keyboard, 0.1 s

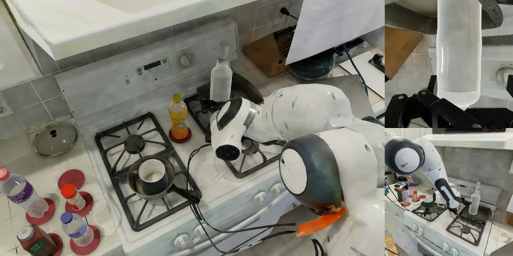R 103 796 769, 1 32 95, -100 4 0, 86. Camera 959, 0 79 61, 100 0 0

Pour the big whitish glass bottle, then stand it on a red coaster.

> d1
